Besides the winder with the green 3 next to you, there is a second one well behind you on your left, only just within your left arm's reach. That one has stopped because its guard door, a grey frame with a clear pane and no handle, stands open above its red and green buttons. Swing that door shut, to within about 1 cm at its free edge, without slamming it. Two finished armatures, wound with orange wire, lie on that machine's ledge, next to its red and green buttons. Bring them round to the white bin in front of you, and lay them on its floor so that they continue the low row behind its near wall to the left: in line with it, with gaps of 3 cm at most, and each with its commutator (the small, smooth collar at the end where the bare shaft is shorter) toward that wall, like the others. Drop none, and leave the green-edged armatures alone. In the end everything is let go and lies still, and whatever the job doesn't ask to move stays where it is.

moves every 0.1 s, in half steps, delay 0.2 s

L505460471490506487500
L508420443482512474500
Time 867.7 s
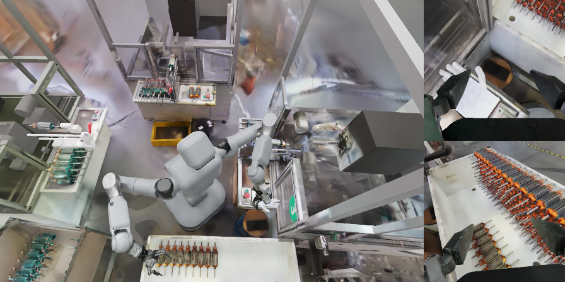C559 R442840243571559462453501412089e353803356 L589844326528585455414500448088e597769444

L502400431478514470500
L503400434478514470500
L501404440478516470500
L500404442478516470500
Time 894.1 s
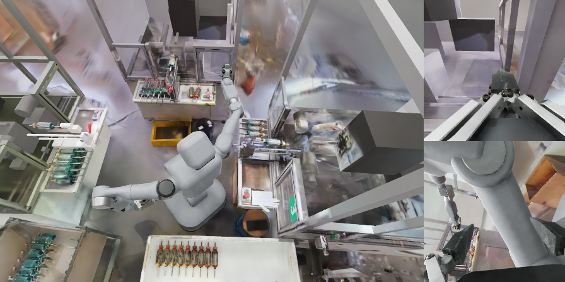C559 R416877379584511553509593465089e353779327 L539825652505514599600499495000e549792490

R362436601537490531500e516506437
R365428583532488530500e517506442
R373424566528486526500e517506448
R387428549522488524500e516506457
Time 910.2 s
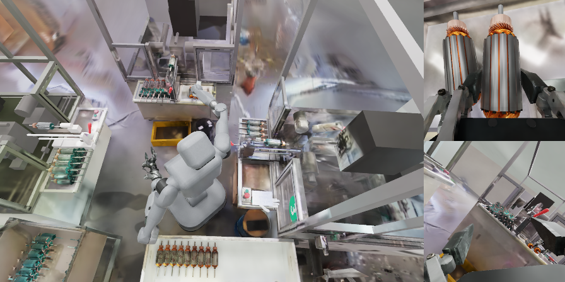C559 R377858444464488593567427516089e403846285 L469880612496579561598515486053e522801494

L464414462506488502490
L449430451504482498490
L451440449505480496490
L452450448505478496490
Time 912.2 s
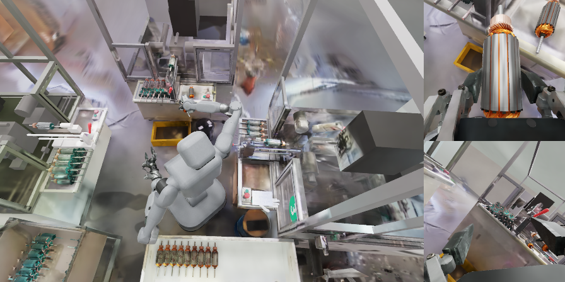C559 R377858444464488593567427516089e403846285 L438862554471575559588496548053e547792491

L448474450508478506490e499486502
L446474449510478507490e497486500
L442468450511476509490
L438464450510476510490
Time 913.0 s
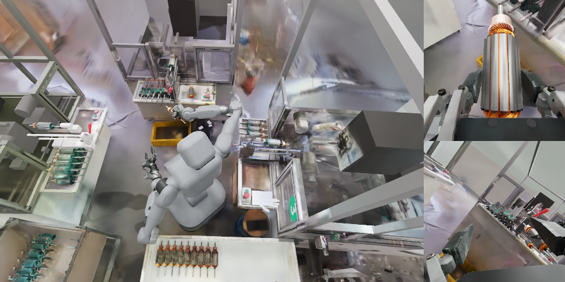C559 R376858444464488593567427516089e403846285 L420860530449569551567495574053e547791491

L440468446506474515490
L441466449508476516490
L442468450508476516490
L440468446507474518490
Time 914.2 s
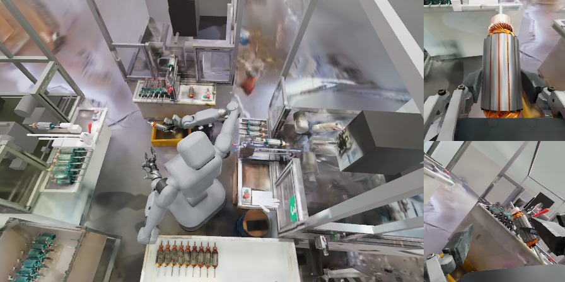C559 R376858444464488593567427516089e403846285 L392858495414549516518498598053e543795492

L447472444505474519490
L448472443504474521490
L450472441503474522490
L451476442503474522490
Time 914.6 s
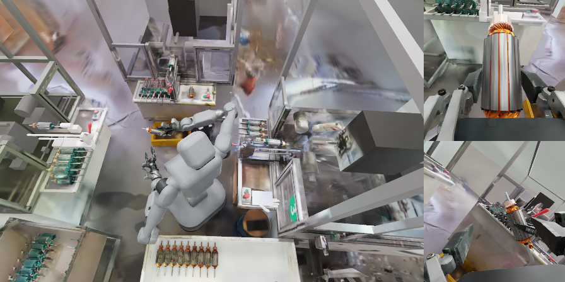C559 R376858444464488593567427516089e403846285 L384858482408540500499497600053e538798493

L453478443503474522490
L468476470503486515490
L472478474503488515490
L470474470502486517490
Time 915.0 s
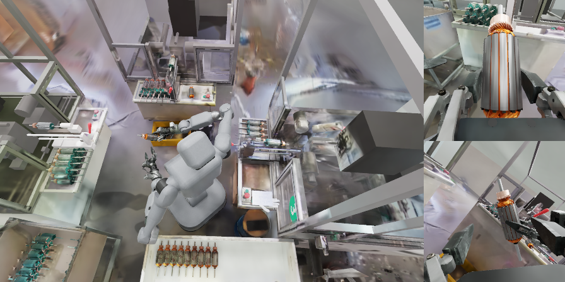C559 R376858444464488593567427516089e403846285 L377860470406530483481495598053e531802493

L469476458501484516490
L477474475502490514490
L478472486500492513490
L479472484500492513490
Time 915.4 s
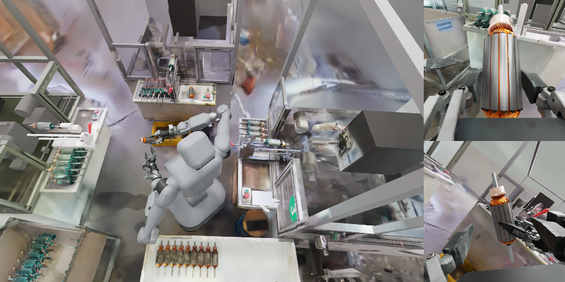C559 R376858444464488593567427516089e403846285 L374861463406525475472492596053e526805493

L479470481500492513490
L481470483501494511490
L483470489501496511490
L484468488500496510490
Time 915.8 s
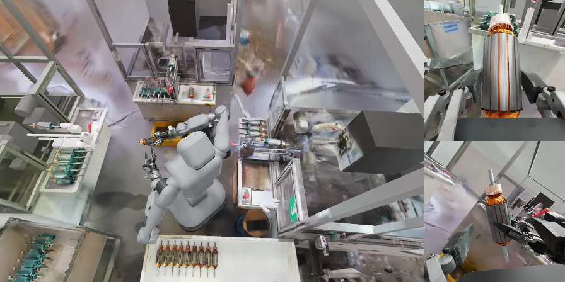C559 R376858444464488593567427516089e403846285 L372863460407522471468491594053e523807493

L484468488500496510490
L484468488500496510490
L484468488500496510490
L485468491500496510490
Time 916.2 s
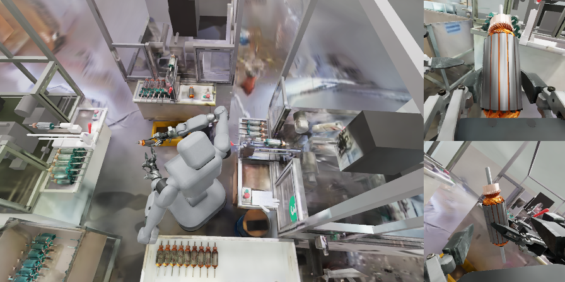C559 R376858444464488593567427516089e403846285 L371863458407521469466490594053e522808493

L486466495500498510490
L487464497500498510490
L488464499498500509490
L487464497500500507490
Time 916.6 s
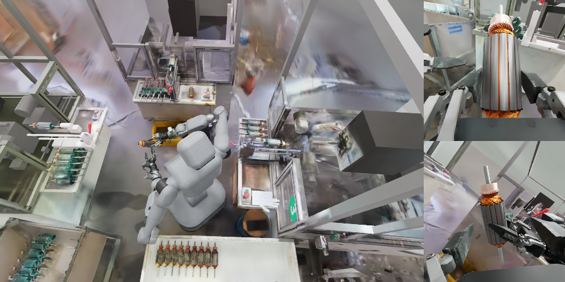C559 R376858444464488593567427516089e403846285 L371864457408520467465490593053e521808493

L488464496500500507490
L490466497500498507490
L493476500
L496490502
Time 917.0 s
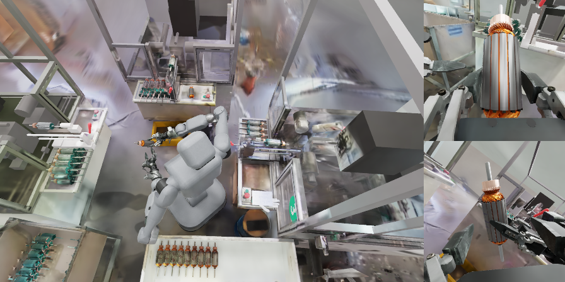C559 R376858444464488593567427516089e403846285 L370861457407518467465489593053e521808493

hold
hold
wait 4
R494500511500500500486
R490502520498500499486
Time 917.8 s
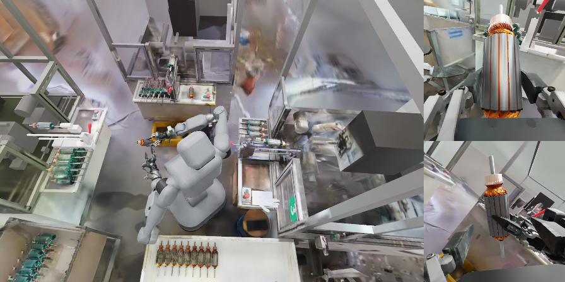C559 R376858444464488593567427516089e403846285 L369859457407516467465489593053e521808493

R485502526498500499489
R490500520e515524517
R489500521e519526517
R486500522
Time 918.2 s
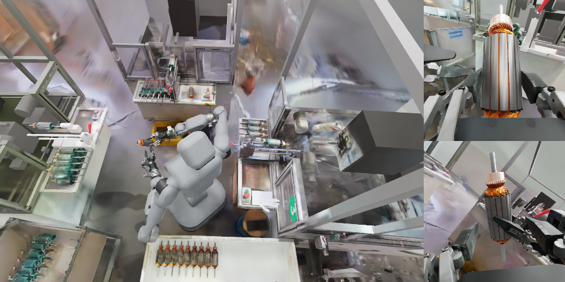C559 R375858448465489593566427517075e402849288 L369859457407516467465489593053e520808493

R485498523501498498500
R489498521
R491500521
R492502517
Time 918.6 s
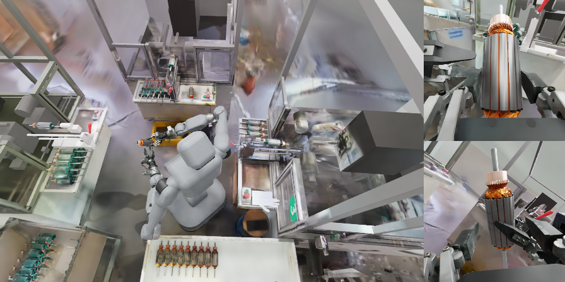C559 R373858452464489593566426517075e405853291 L369859457407516467465489593053e520808493

R492500514
R493502515
R493500515
R495500514
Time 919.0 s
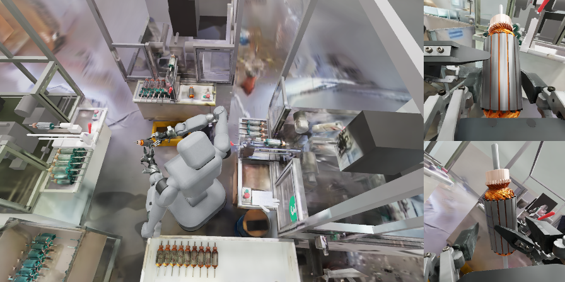C559 R371857455464489593565426517075e404855294 L369859457407516467465489593053e520808493

R496500512
R497502510
R495502509
R495502509
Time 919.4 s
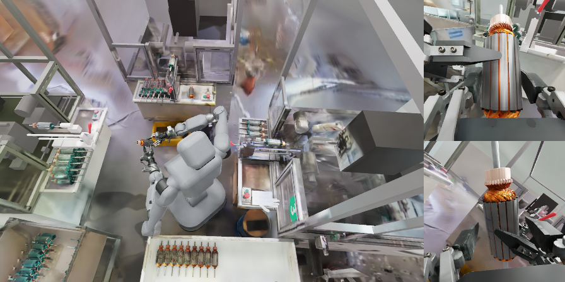C559 R370857458464489593565426517075e404856297 L369859457407516467465489593053e520808493

R495502509
R497502510
R497502510
R495500509
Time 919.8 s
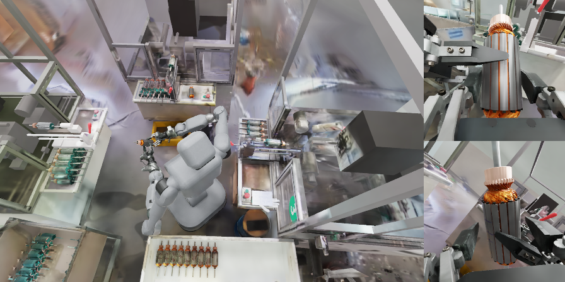C559 R370857459464489593565426517075e403857298 L369859457407516467465489593053e520808493

R494500511
R494500511
R497502510
R498502506500500500460
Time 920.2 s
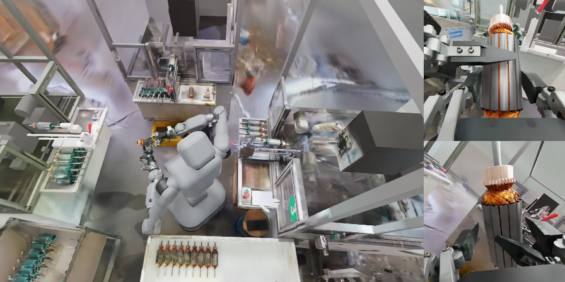C559 R369857461464489593565426517075e403858300 L369859457407516467465489593053e520808493

R500502503500500500460
R499502502500500500460
R499504502498500499460
R499504502498500499460
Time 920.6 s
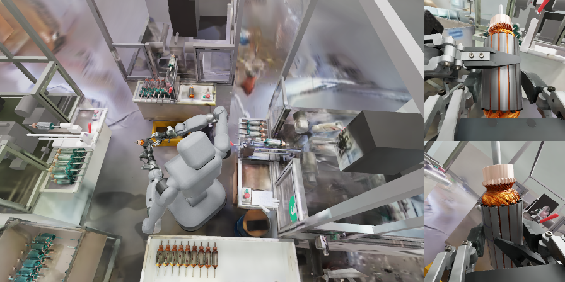C559 R369856462464489593565426516053e403858301 L369859457407516467465489593053e520808493

R500504500498500499460
hold
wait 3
L501500498500500500520
L501500498500500500520
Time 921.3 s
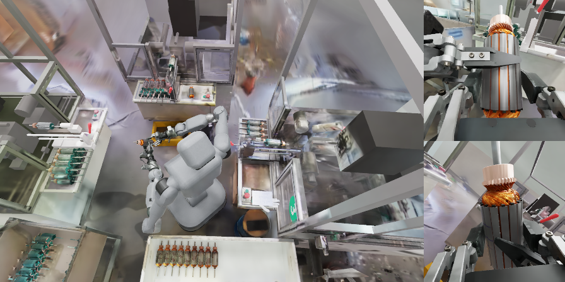C559 R369856462464489593565426517053e403858301 L369859457407516467465489593053e520808493

L503506500501500498518
R496494499 L500500500500500500507
R496494499 L500500500
R496494499
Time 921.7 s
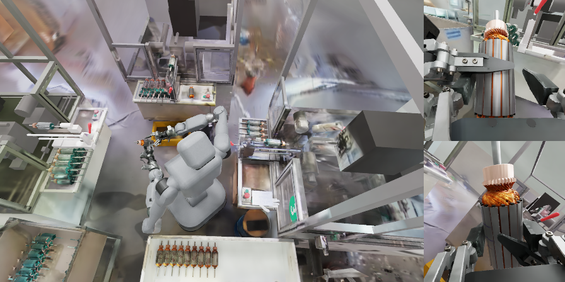C559 R369858462464490593564425517053e403858301 L369859459407516468466488593069e520808493

R496496499
R496496499
R496496499
R496496499
R496498499 L516504505
L531504512
L547504518
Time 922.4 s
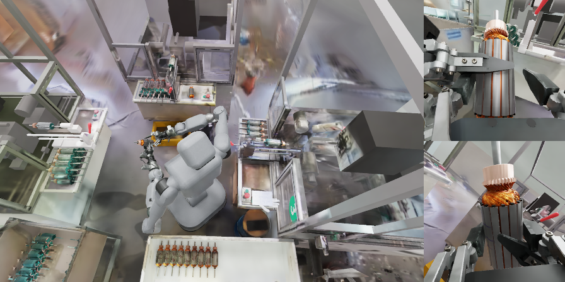C559 R369857462464490593565426517053e403858301 L369858459407515467465488593070e521808493

R502496501 L554506521
R506494502 L564508529501504496500
R506492502 L569514535500506493500
R508482503 L555532553498512486500
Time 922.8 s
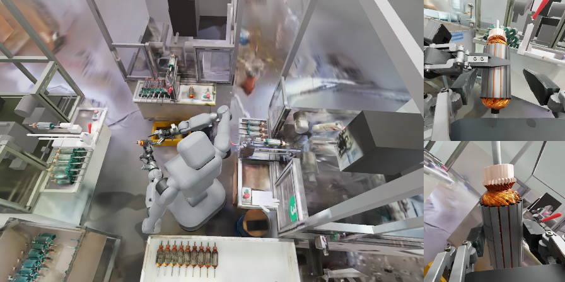C559 R368859462463491593564426519053e403858301 L377855461407513467465487593071e529806493

R508482503 L540540566497518480500
R506484502 L525540575499524479500
R502488501 L519542577497526478500
R502492501 L517544576497526478500
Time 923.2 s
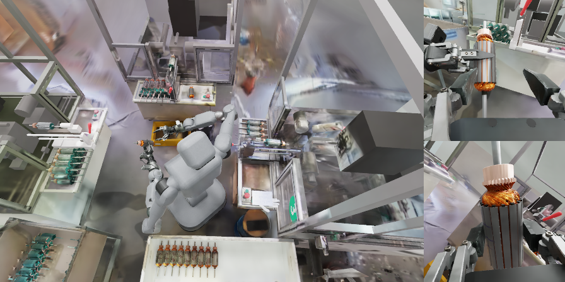C559 R369859462464491593564426518053e403858301 L385854474405519477475491596071e539801492

R499496502 L519540580498526476500
L522540580498526476500
L525536580499526479500e515498497
L527540579496526479500e515500497
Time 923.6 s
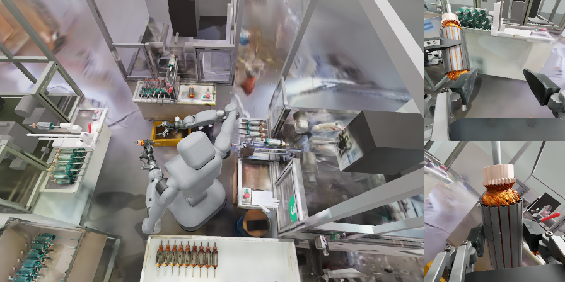C559 R369858462464490593565426517053e403858301 L386856486405529491489495599071e541799492

L530540579496528479500
L535540580499528479500
L536536578497526480500
L539536578497526480500
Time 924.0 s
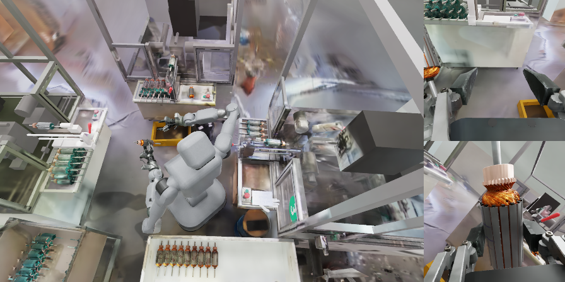C559 R369857462464490593565426517053e403858301 L389858501408538507507498600071e543798492

L542536580497528480500
L545534580496526482500
L547534577498526483500
L552534580498528483500
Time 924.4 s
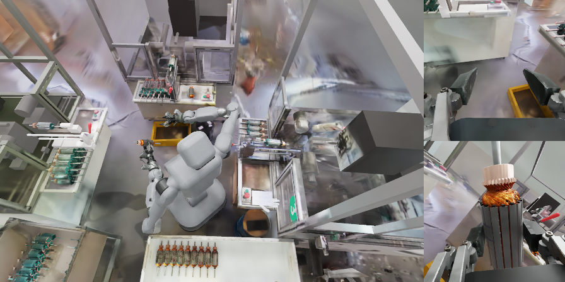C559 R369857462464490593565426517053e403858301 L393859514414546521523499597071e544796492

L552534573498526483500
L555532575498526483500
L557532574497526485500
L560530574497526485500
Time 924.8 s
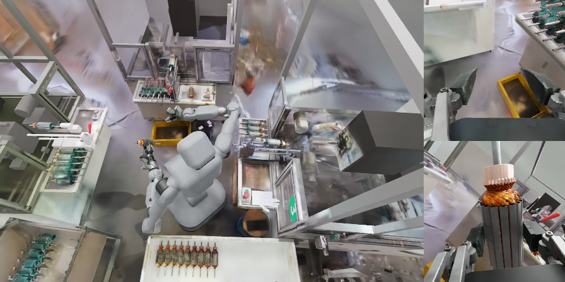C559 R369858462464490593565426517053e403858301 L399860528422552535540499592071e544795492

L562530573497526485500
L564526572497526488500
L565528570496526489500
L566528568496526489500
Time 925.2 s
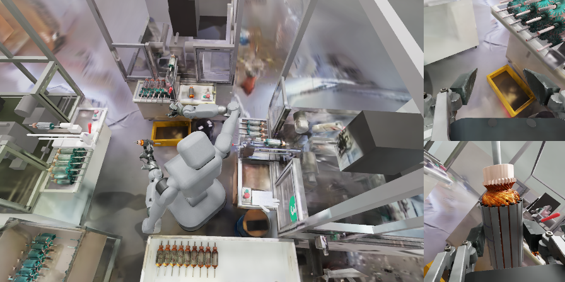C559 R369858462464490593565426517053e403858301 L407860541432557546555499583071e544794492

L567526567497526488500
L567526567496526489500
L566524566495526491500
L567524567496526489500
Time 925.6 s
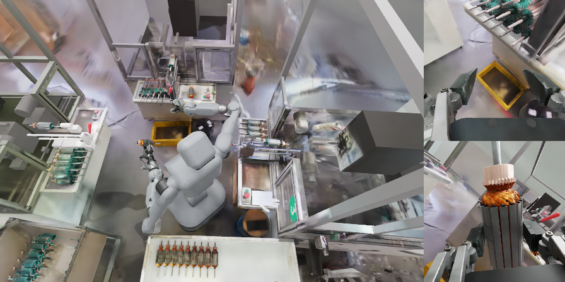C559 R369858462464490593565426517053e403858301 L415860553442560555569499573071e545794491

L567522564497524490500
L564522562496524492500
L565520563495526494500
L564518564495526494500
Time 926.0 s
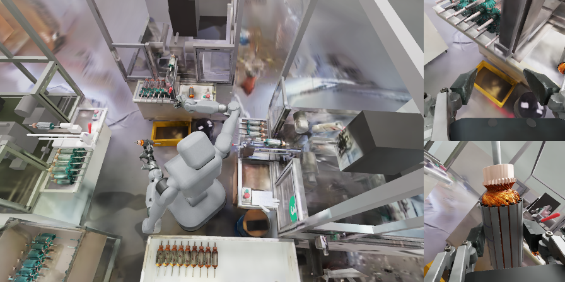C559 R369858462464490593565426517053e403858301 L425859565453562563580500560071e544794492

L564516564496524492500
L565516563496526492500
L565514563495526494500
L564512562496524495500e488512503
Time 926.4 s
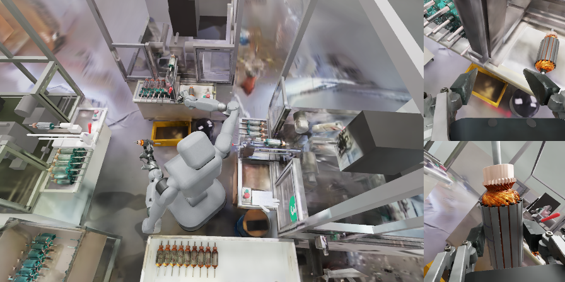C559 R369858462464490593565426517053e403858301 L433858577464564568589502545071e543794492

L567512564496526495500e486512502
L566518561494526495500
L565516560494526495500
L568514562495526494500
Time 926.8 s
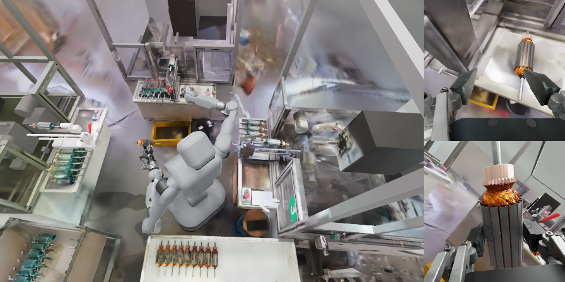C559 R369858462464490593565426517053e403858301 L442855589475564572596505529071e540794493

L565514560496526495500
L550518536496516495500
L539538528498508493500
L530552526498506493500
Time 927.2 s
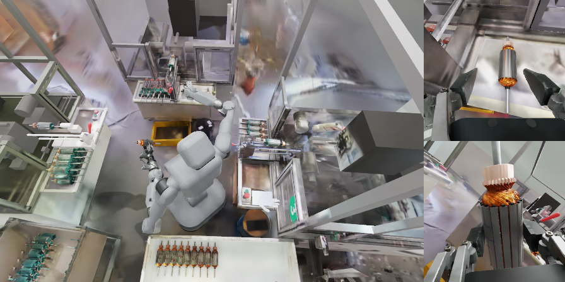C559 R369858462464490593565426517053e403858301 L450854600486566574599507513071e534795494

L532560524496508492500
L531548516496504492500
L529544512496502492500
L528544509496502492500
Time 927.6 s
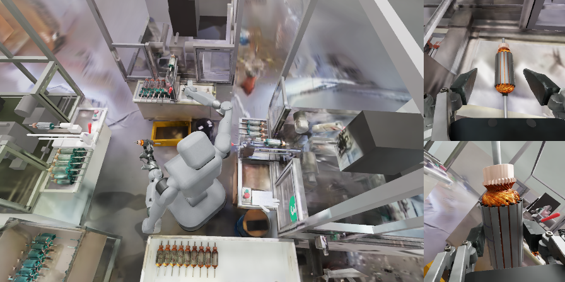C559 R369858462464490593565426517053e403858301 L451858605488565575599508509071e531796494

L524546505497502490500
L525542504497502490500
L523540503496500492500
L525538504496500492500
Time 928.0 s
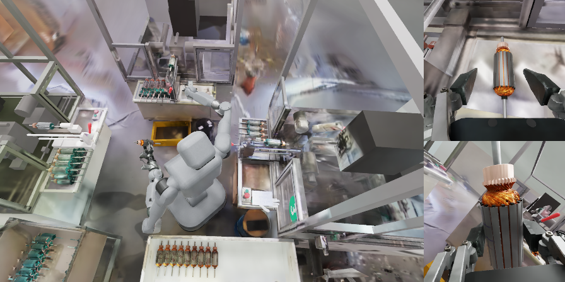C559 R369858462464490593565426517053e403858301 L451862607489566575599508508071e529798494

L526538502497500490500
L524536501497500490500
L524536501496502492500
L524534501496502492500
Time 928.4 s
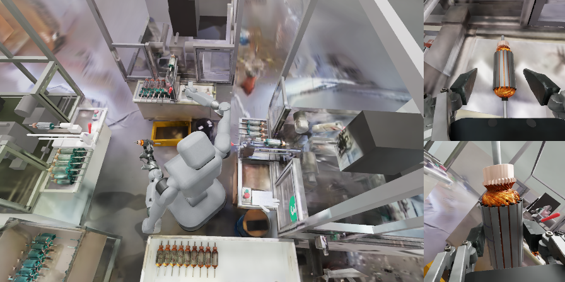C559 R369858462464490593565426517053e403858301 L451863608488566575599508509071e528798494

L523530500498500493500
L524526498499500492500
L527526498497500490500
L527526498496502492500
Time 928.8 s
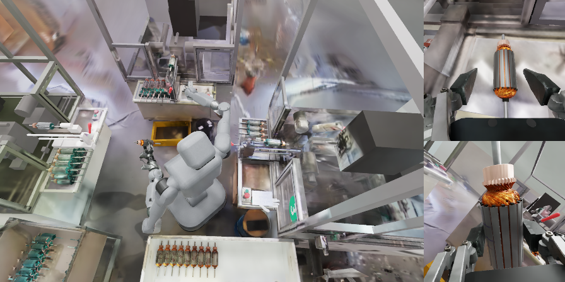C559 R369858462464490593565426517053e403858301 L451865609488565575599508509071e527799494

L527526498496502492500
L518518499498500493500
L511510499
L507504500
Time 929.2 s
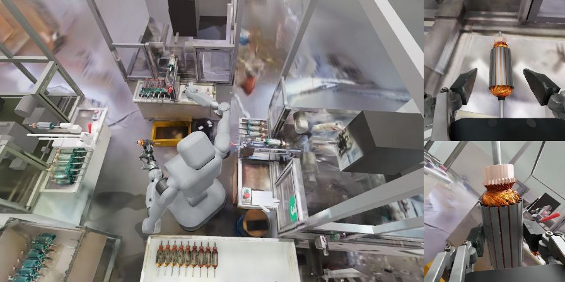C559 R369858462464490593565426517053e403858301 L453867609490567574600505508071e527799494

L504504501
L503502500
hold
hold
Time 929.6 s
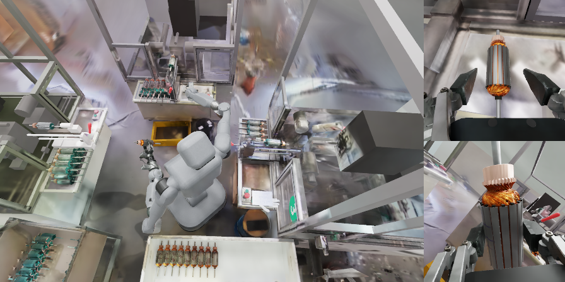C559 R369858462464490593565426517053e403858301 L454868609491567574600504508071e527799494

hold
R501500496e502498497
R502504484503500492490e508496486
R506508466507500485490e520492470
R507512448508498476490e530486455
R505512431510496470490e538480444
R505512415514494465490e544472433
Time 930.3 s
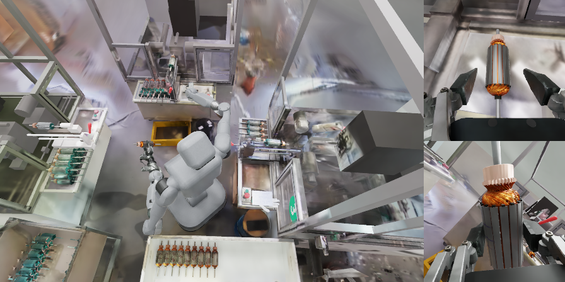C559 R369858458463490592558420515053e406857297 L454868609491567574600504508071e527799494

R502510403515490464490e549462427
R496510391516488462490e553452422
R492506383518484461490e554442420
R486504373516480462490e551432421
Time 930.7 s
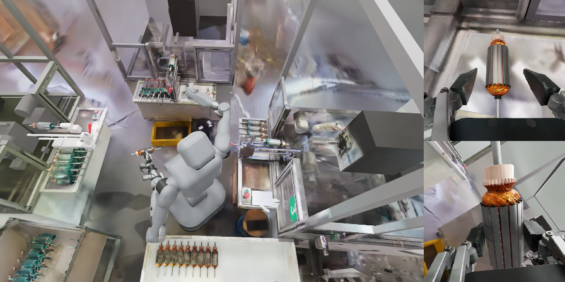C559 R368860441454490588535407508053e414851285 L454868609491567574600504508071e527799494

R486504368515478464490e548420421
R484502364513476467490e545412426
R484502364509474469490e538406434
R486498368506472472490e532402442
